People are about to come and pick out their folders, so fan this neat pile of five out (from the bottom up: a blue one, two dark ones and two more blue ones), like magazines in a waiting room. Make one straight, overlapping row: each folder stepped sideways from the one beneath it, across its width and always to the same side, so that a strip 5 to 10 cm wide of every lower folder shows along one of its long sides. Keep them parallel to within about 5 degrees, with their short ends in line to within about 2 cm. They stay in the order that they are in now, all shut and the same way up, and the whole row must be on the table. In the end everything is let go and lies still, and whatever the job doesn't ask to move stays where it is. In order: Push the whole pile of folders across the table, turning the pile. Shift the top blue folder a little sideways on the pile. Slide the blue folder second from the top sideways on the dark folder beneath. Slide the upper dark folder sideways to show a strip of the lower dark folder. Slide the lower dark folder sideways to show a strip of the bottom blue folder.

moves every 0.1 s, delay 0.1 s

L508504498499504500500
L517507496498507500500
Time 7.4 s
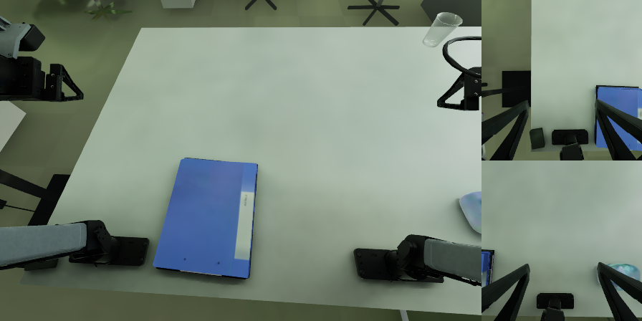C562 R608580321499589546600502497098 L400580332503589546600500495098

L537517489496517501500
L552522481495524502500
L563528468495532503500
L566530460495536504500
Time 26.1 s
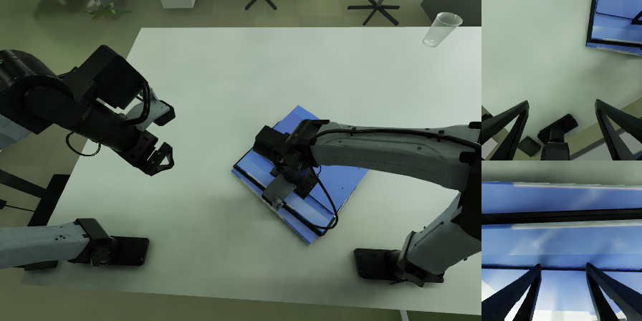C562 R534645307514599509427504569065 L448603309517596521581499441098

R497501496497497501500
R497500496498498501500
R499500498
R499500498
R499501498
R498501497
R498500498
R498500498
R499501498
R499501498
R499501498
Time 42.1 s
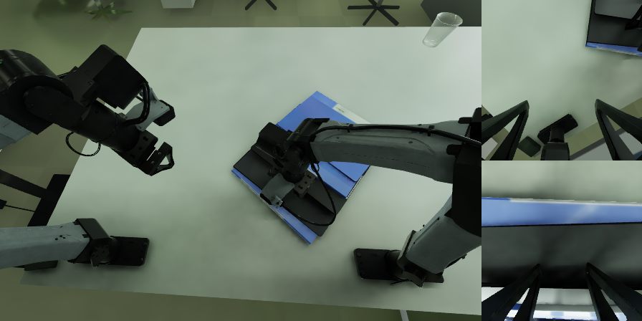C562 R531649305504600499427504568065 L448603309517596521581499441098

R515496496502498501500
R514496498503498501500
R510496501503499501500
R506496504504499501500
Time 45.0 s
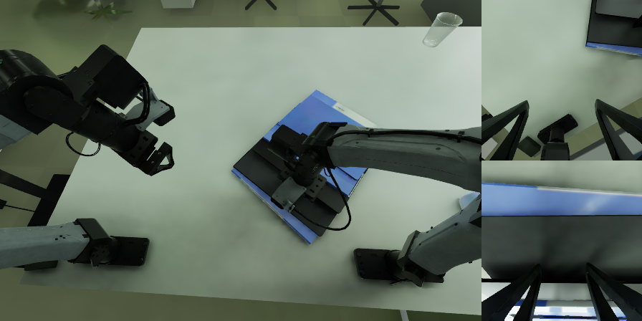C562 R537648303503600501425502567065 L448603309517596521581499441098

R480486503501501499500
R474485500501502496500
R464490494500503493500
R459498489500504491500
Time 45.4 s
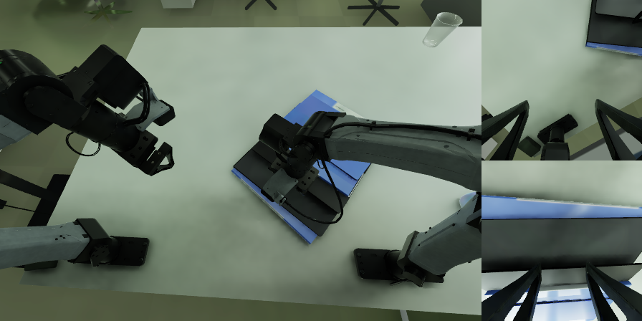C562 R527640307499600507425494566065 L448603309517596521581499441098

R459507485500506489500
R461512483501507489500
R471518483501508489500
R480523484501508490500
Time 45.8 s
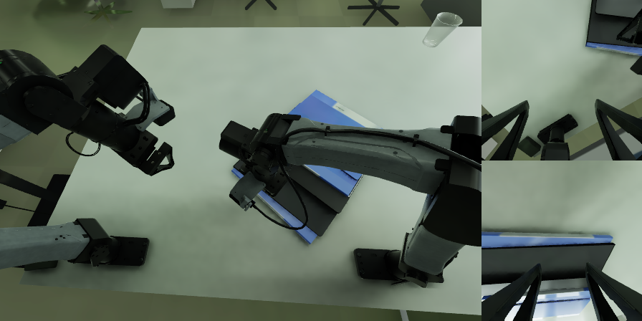C562 R509638304502599511425494566065 L448603309517596521581499441098

R495528487500507490500
R502531490500506492500
R507530493499504493500
R508530494499503494500
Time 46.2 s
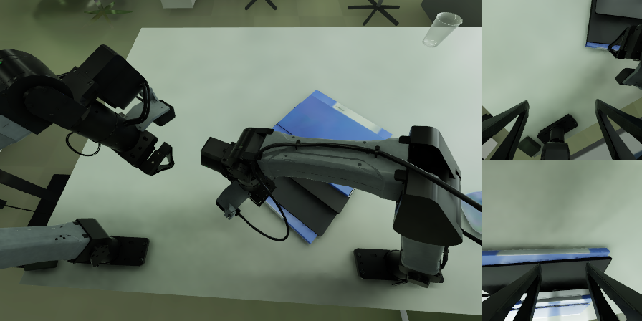C562 R504642301507599513428495569065 L448603309517596521581499441098

R508529494499502494500
R508527493498502495500
R507524493498501495500
R506521494498501495500
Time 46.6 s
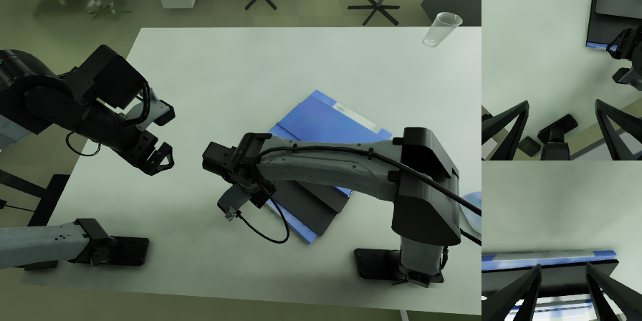C562 R505645301508599514429496570065 L448603309517596521581499441098

R506518494498501495500
R506518494498501495500
R506518494498501495500
R506518493498501495500
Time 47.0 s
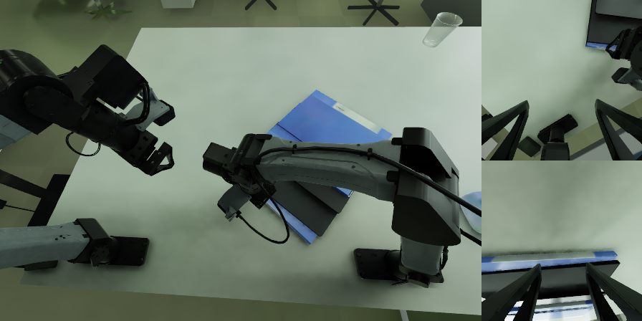C562 R505646301507599514429495570065 L448603309517596521581499441098

R506516494498501495500
R505511496498500497500
R503504499
hold
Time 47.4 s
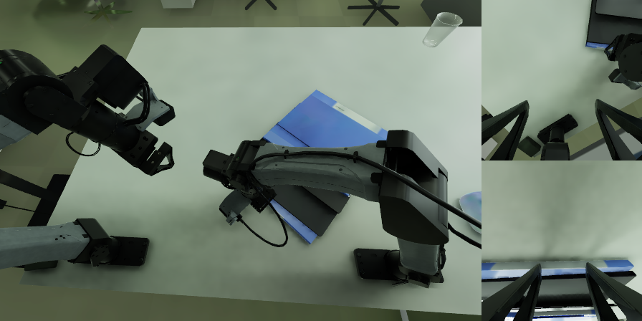C562 R506650299512599512429500571065 L448603309517596521581499441098

hold
R499498501
R499498501
R500498501
R500498500
R499498500
R499498500
R499498500
R499498500
R504498502502500498500
R508498505504499495500
R512498513503499495500
R516499521501498496500
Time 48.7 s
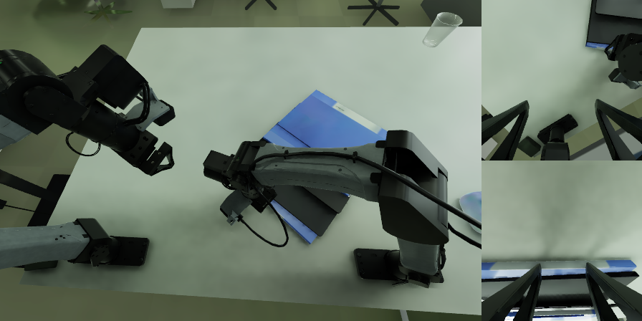C562 R507650300513598513429500570065 L448603309517596521581499441098

R520500526498498497500
R524500530495499498500
R522500525495499498500
R522500520495500497500
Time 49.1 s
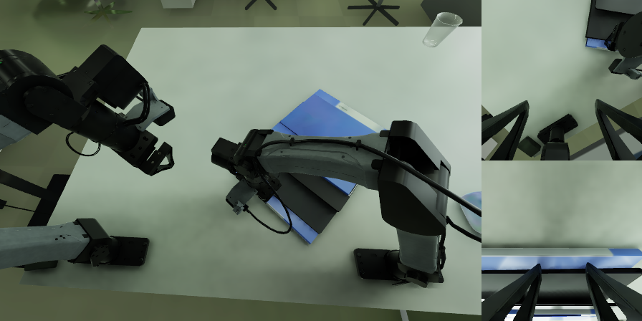C562 R511650307513599511429502570065 L448603309517596521581499441098

R516500510497499497500
R510500502498499497500
R506500499499499497500
R506499499499499497500
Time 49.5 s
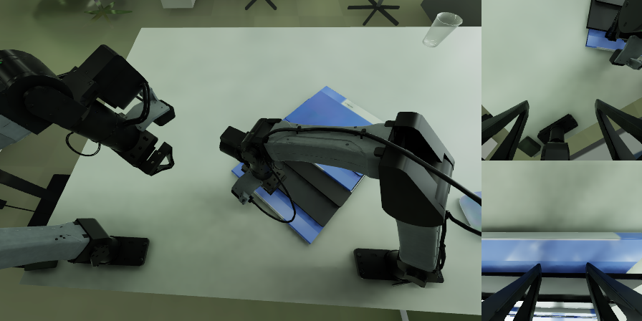C562 R514650311513599508430503571065 L448603309517596521581499441098

R506499499499499497500
R506499499499499497500
R506500499500499497500
R506499499
R506499499
R506499499
R505499499
R504500500
R503500500
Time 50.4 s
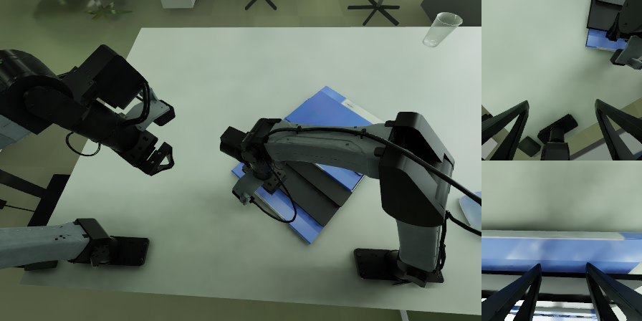C562 R515650310514599507429505570065 L448603309517596521581499441098

hold
hold
hold
hold
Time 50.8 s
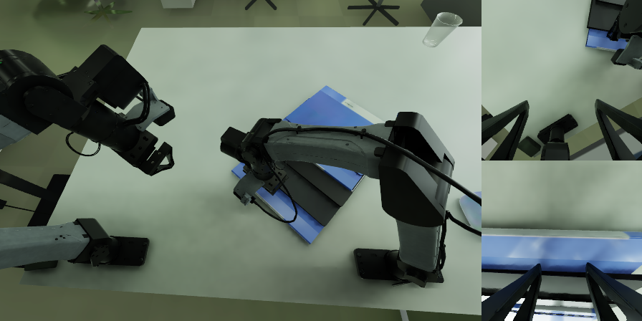C562 R516650310516598507429506570065 L448603309517596521581499441098

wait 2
R499498501
R499494500501501501500
R499490499501501502500
R499485498501501503500
R499478496500501505500
R498473494500501506500
R496466491498501508534
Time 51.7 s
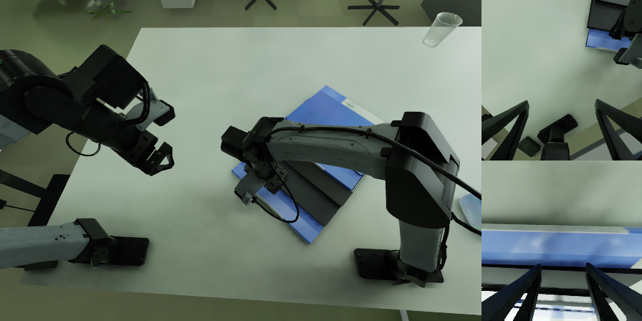C562 R517648310516598509429505570065 L448603309517596521581499441098

R494462488497501510534
R494455483496501512518
R492448480495501515500
R492443478495501517500
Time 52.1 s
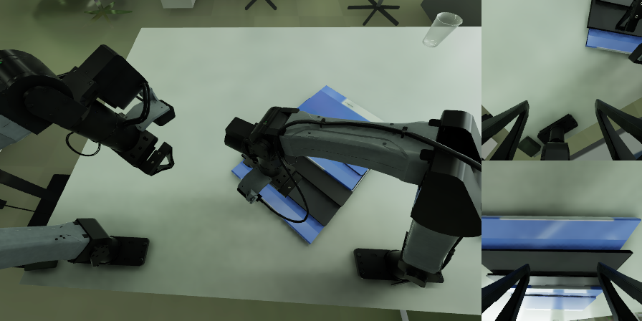C562 R519637308512599509429502570097 L448603309517596521581499441098

R493441477496501517500
R493450478496500515500
R493460480496500513500
R491475484495500510500
